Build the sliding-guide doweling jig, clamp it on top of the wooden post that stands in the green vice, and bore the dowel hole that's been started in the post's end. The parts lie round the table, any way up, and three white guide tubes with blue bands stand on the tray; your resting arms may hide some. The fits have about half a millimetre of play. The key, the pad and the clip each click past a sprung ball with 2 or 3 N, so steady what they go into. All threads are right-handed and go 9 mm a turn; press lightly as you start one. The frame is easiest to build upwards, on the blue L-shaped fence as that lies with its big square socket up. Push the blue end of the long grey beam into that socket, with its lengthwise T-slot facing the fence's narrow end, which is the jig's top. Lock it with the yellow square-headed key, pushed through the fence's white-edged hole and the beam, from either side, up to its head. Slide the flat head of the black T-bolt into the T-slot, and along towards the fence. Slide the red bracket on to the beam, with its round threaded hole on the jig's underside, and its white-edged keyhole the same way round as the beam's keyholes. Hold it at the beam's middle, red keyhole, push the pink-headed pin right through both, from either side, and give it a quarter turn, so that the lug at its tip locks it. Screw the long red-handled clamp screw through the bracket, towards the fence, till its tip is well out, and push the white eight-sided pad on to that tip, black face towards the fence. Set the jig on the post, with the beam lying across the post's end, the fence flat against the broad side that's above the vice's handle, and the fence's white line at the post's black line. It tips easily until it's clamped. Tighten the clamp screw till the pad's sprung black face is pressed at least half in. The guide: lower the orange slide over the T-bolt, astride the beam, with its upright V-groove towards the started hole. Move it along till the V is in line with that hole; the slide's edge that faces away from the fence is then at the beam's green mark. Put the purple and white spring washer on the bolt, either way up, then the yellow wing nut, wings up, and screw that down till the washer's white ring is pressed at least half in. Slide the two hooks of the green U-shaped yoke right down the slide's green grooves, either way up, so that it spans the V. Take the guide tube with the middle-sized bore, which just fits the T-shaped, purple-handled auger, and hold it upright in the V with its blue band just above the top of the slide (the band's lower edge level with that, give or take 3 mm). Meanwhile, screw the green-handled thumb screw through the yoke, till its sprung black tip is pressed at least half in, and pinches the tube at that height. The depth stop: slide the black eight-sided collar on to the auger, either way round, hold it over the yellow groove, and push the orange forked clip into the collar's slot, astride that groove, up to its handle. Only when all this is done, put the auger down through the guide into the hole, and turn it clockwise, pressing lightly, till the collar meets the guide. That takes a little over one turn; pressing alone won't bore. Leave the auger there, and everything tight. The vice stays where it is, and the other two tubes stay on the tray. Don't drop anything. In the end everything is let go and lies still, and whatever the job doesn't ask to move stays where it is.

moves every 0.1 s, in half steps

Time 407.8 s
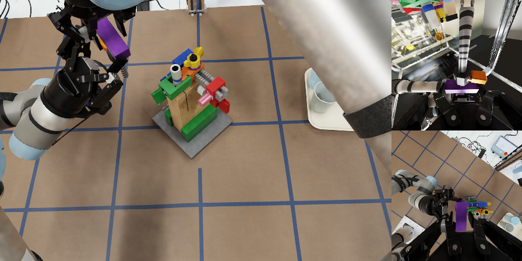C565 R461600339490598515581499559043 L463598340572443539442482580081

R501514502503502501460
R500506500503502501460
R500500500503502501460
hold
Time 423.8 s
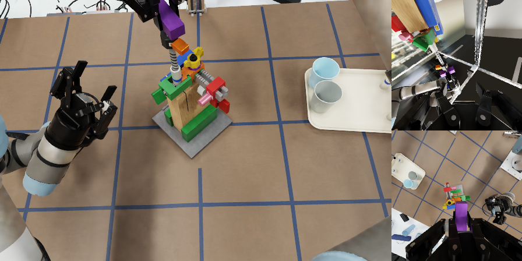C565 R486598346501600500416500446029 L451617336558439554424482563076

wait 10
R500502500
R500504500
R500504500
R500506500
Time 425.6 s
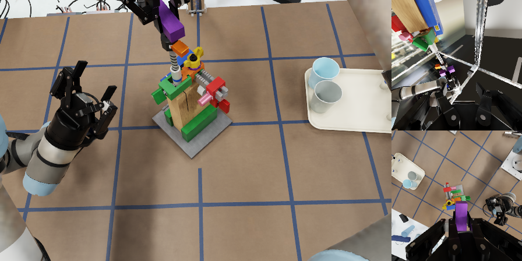C565 R486600346501600499416500447029 L451617336558439554424482563076

hold
R502502499
hold
R502500499
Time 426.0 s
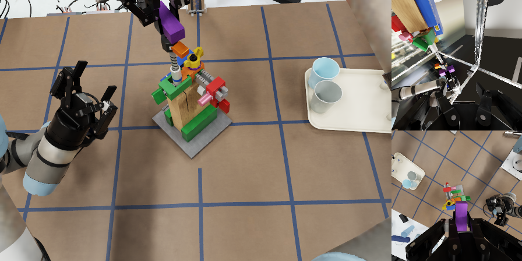C565 R486600346501600499416500447029 L451617336558439554424482563076

R502502499
hold
R502502499
R502502499
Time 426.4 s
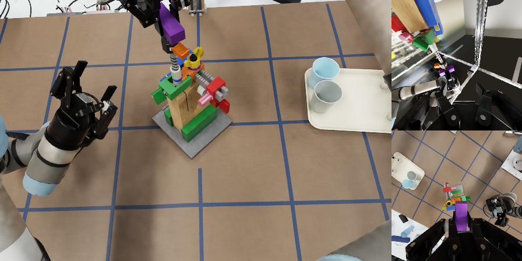C565 R486601346501600499416500447029 L451617336558439554424482563076

R502504499
R502504499
R502504499
hold
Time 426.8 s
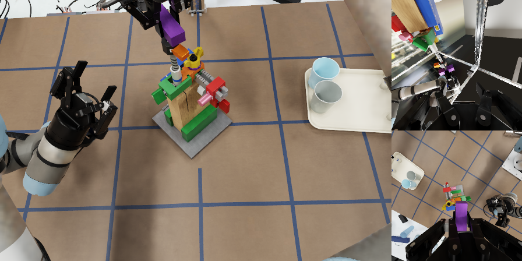C565 R486602346501600499416500447029 L451617336558439554424482563076

R500502500
R500502500
R500502500
R502504499
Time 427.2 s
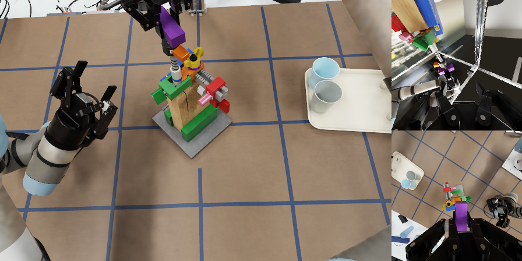C565 R486603346501600499416500447029 L451617336558439554424482563076

R502504499
R502504499
R502504499
hold
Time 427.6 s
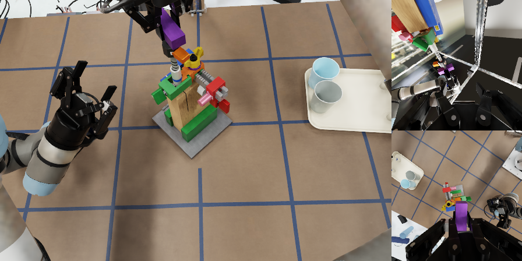C565 R486604346501600499416500447029 L451617336558439554424482563076

R502502499
R502502499
R502502499
R502502499
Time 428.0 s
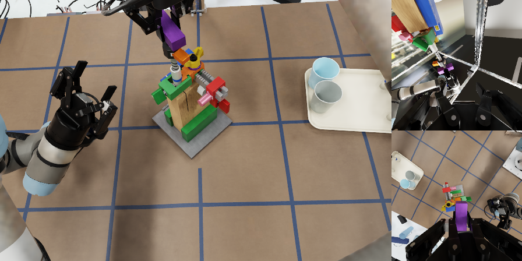C565 R486605345501600499416501447029 L451617336558439554424482563076

R500504500
R500504500
R500504500
R502502499
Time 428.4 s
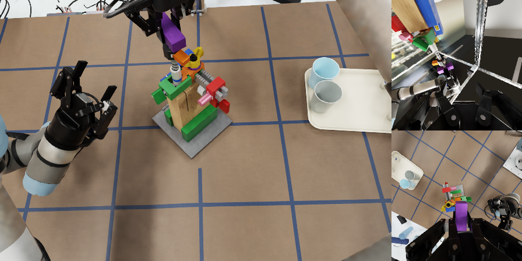C565 R486606346501600499416501447029 L451617336558439554424482563076

R502502499
R502502499
R502502499
R502504499
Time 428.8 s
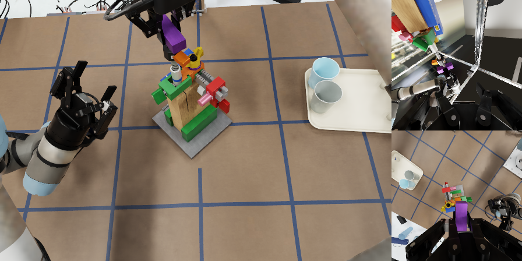C565 R486607345501600499416501447029 L451617336558439554424482563076

hold
R502504499
R502504499
hold
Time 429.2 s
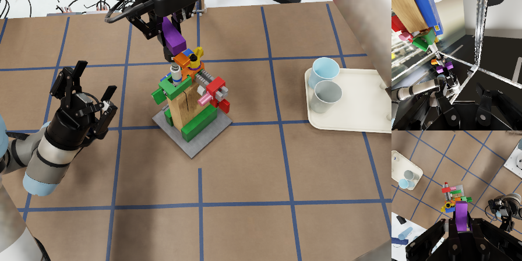C565 R486608345501600500416501447029 L451617336558439554424482563076

R502504499
R500504500
R500504500
R500504500
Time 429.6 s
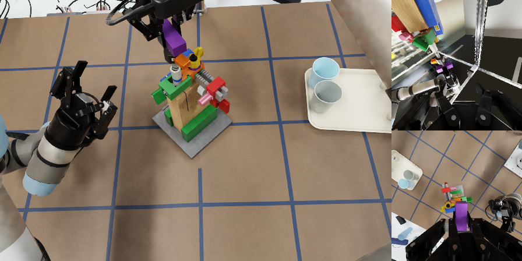C565 R486609345501600499416501447029 L451617336558439554424482563076

R502504499
R502504499
R502504499
hold
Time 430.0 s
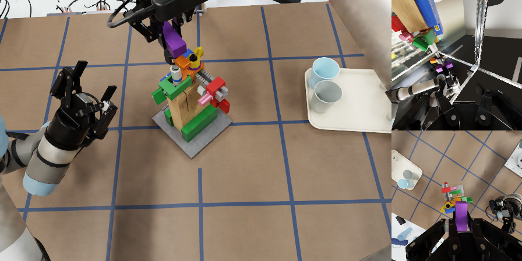C565 R486610345501600500416501447029 L451617336558439554424482563076

R502504499
R502504499
R502504499
R502504499
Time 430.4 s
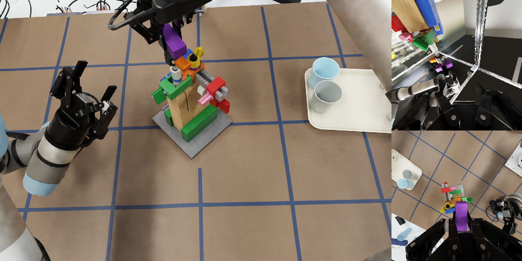C565 R486611345501600500416501447029 L451617336558439554424482563076

R500504500
R500504500
R500504500
R502504499
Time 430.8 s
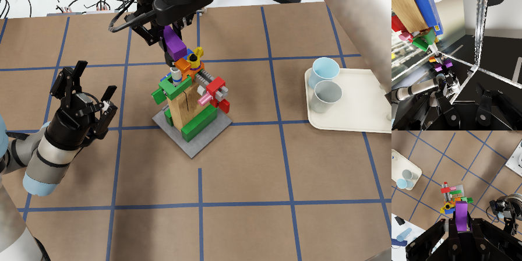C565 R486612345501600499416501447029 L451617336558439554424482563076

R502504499
hold
R502502499
R502504499
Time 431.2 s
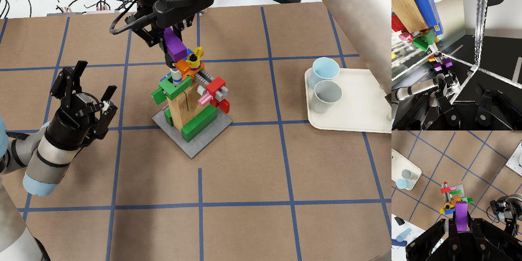C565 R486613345501600500416501447029 L451617336558439554424482563076

R502504499
R502504499
R502504499
R502504499
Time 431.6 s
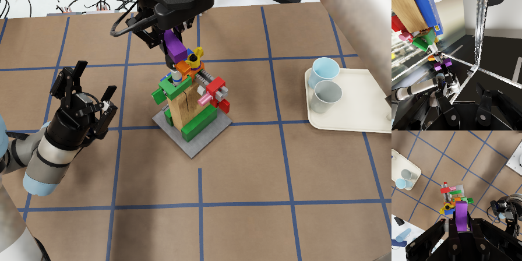C565 R486613345501600500416501447029 L451617336558439554424482563076

hold
hold
hold
hold
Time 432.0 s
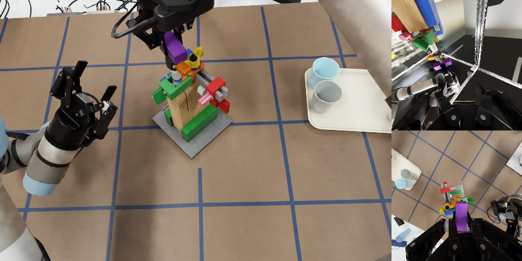C565 R486614345501600500416501446029 L451617336558439554424482563076

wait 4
R499498503
hold
R499502503
R499504503
R499504503
R499506503
R499508503
R501506502
R501506502
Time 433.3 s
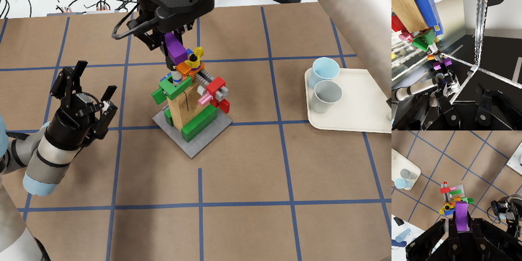C565 R486615345501600500416500446029 L451617336558439554424482563076

R501508502
R501506502
R501508502
R501510502
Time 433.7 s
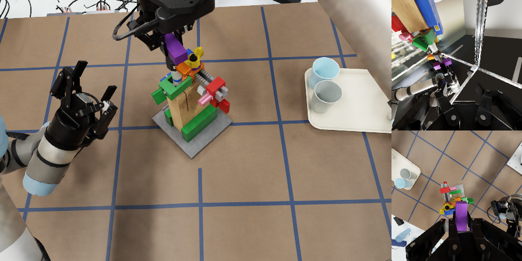C565 R486615345500600500416500446029 L451617336558439554424482563076

R500500500
hold
hold
hold
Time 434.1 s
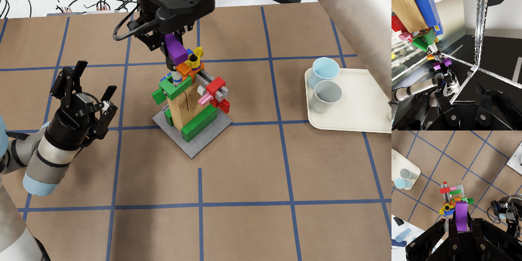C565 R486615345500600500416500446029 L451617336558439554424482563076

hold
hold
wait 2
R499502503500518500490
R499504503500536500490
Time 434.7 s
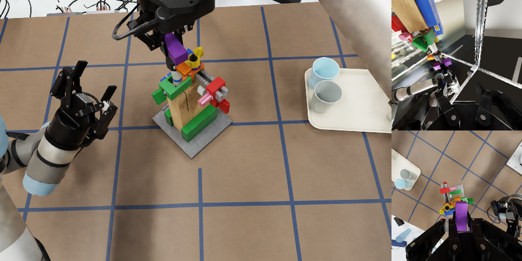C565 R486614345501600500415500448029 L451617336558439554424482563076

R499506503500576500490
R498508504500610500490
R499510503502640499490
R499510503502658499490
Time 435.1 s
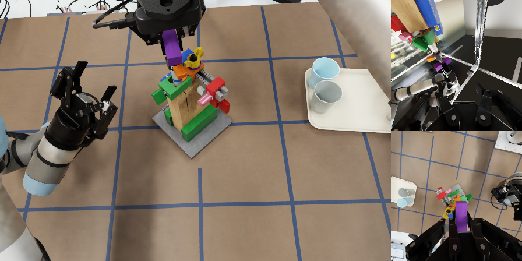C565 R486615345500600500401500486029 L451617336558439554424482563076

R499510503501668497490
R499508503499672498490
R499510503499674498490
R498510501499676498490
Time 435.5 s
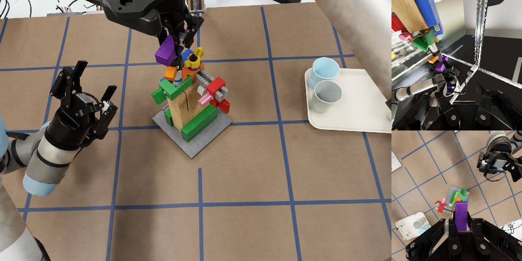C565 R486615345501600500415501553029 L451617336558439554424482563076

R498508501499678498490
R498510501499680498490
R498508501499682498490
R498508501499684498490
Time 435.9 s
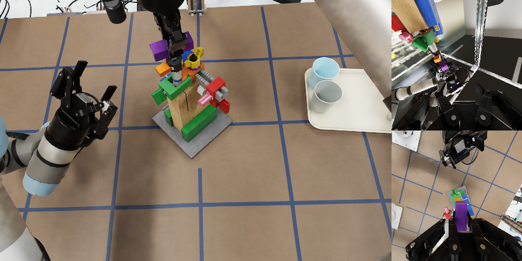C565 R486616345501600499471501596029 L451617336558439554424482563076

R498510501499686498490
R498510501499688498490
R498510501499680498490
R498510501499672498490
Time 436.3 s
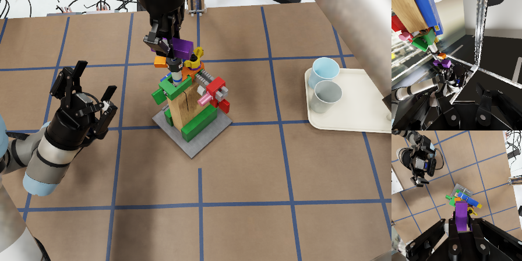C565 R486616345500600499540501592029 L451617336558439554424482563076

R500510500499644498490
R500508500499616498490
R500508500499576498490
R498508501497546499490
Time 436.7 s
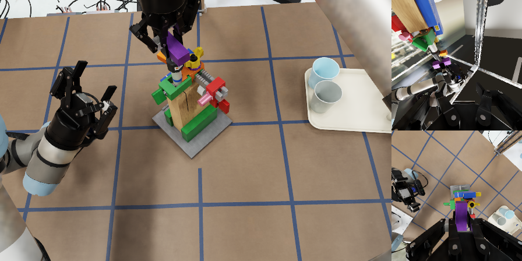C565 R486616345500600499580500560029 L451617336558439554424482563076

R498508501497524499490
R500508500497512499490
R500500500500500500490
R500500500500500500490
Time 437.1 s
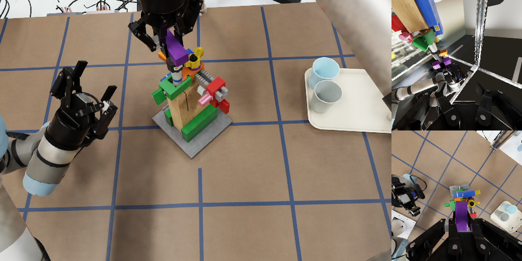C565 R486616345500600499584501554029 L451617336558439554424482563076

R500498500
R499496503
hold
hold
hold
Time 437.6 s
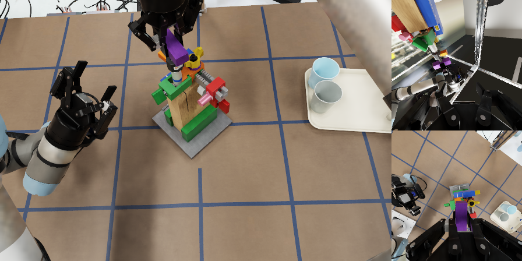C565 R486615345500600499584501554029 L451617336558439554424482563076

hold
hold
hold
hold
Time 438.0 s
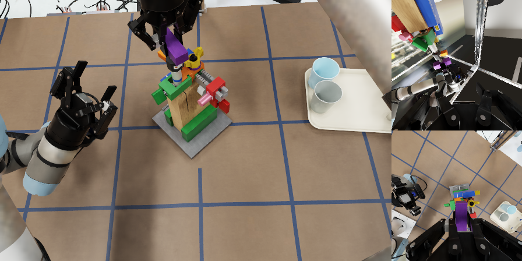C565 R486615346500600499584501554029 L451617336558439554424482563076

hold
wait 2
R500502500499518498490
R500502500499538498490
R500502500498576497490
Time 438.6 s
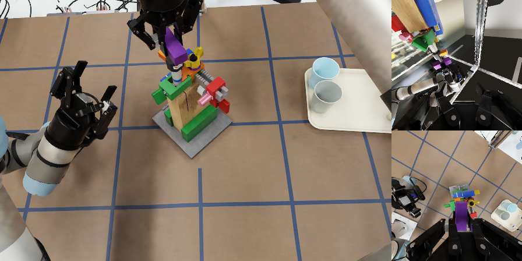C565 R486615346500600499587501549029 L451617336558439554424482563076

R500502500497610495490
R500502500498636494490
R499504498499654496490
R499504498499664496490
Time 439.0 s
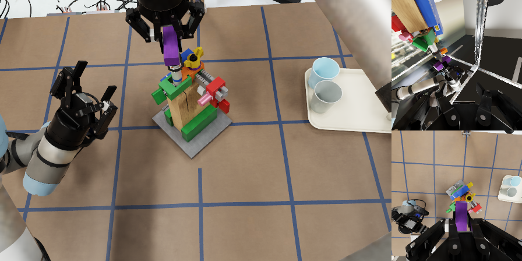C565 R486616346501600498600499498029 L451617336558439554424482563076

R499504498502670496490
R499504498502672496490
R499506498502672496490
R501504497502674496490
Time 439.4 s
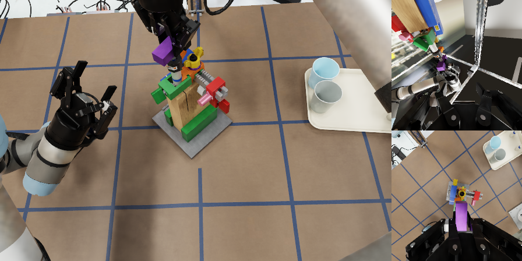C565 R486616346502600498575497434029 L451617336558439554424482563076

R501502497502674496490
R501502497502676496490
R501502497502676496490
R499502498502678496490
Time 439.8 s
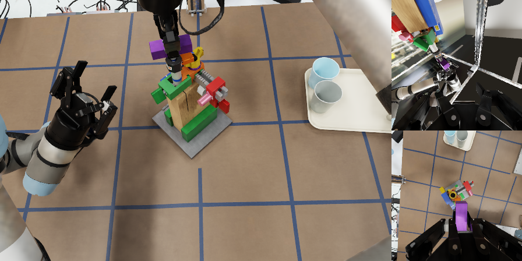C565 R486617346502600498513498401029 L451617336558439554424482563076

R499500498502678496490
R499500498502680496490
R499500498502680496490
R499500498502682496490
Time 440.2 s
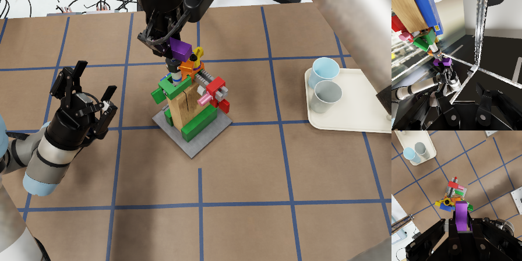C565 R486617346502600497445499417029 L451617336558439554424482563076

R499500498502682496490
R499500498502684496490
R499500498504684495490
R499500498504686495490
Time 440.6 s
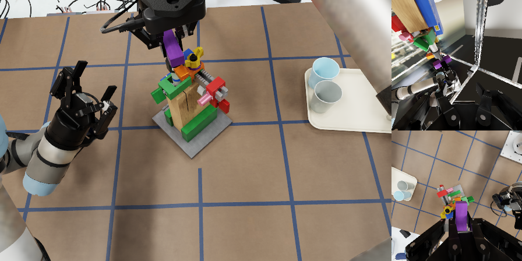C565 R486617346501600497404501473029 L451617336558439554424482563076

R499500498504686495490
R499500498504688495490
R499500498504690495490
R499500498502690496490
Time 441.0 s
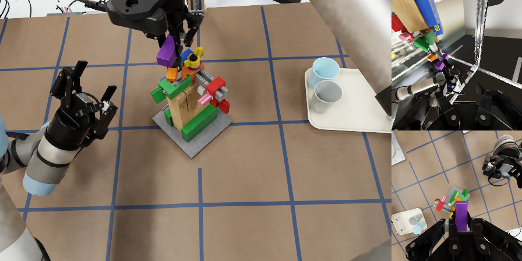C565 R486617346502600498409503542029 L451617336558439554424482563076

R499502498502692496490
R499504498502692496490
R499504498502694496490
R499506498502694496490
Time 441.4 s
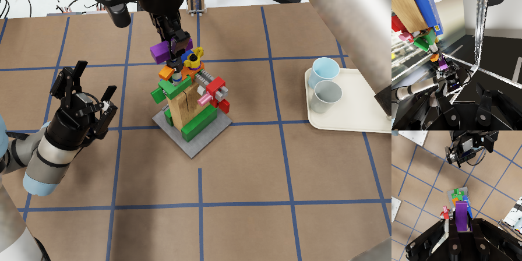C565 R486617346501600497459503591029 L451617336558439554424482563076

R499506498504696495490
R499508498502686496490
R502508499502678496490
R502508499502650496490
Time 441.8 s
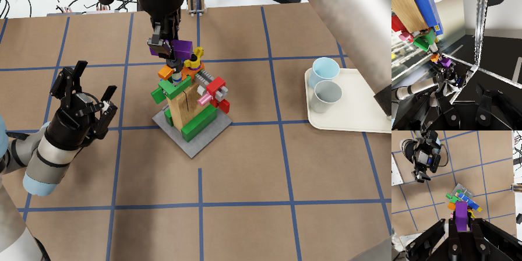C565 R486618346501600498528502596029 L451617336558439554424482563076

R502508499501622497490
R502508499501582497490
R502506499499550498490
R503504498499526498490
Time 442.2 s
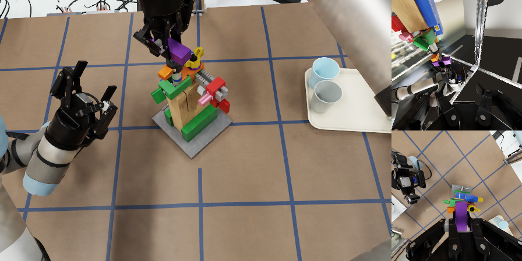C565 R486618346501600498564501577029 L451617336558439554424482563076

R503504498499512498490
R500500500500500500490
R500500500500500500490
R500498500
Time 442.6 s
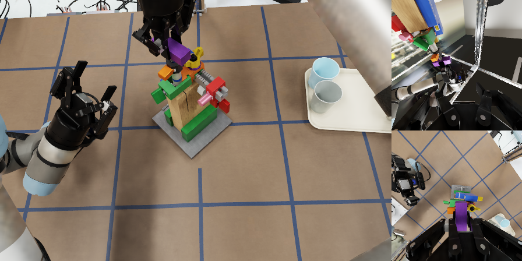C565 R486618346501600499566501575029 L451617336558439554424482563076

R499496498
R499494498
R499494498
R499496498
R499496498
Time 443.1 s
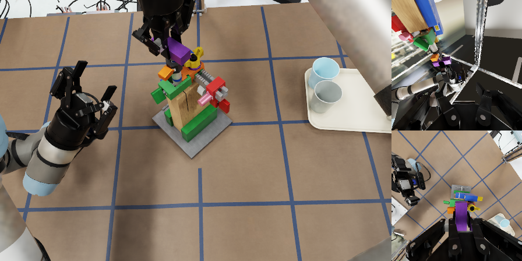C565 R486618346501600498566501575029 L451617336558439554424482563076

hold
hold
R499498498500500500522
R499498498500500500522
R499498498500500500522
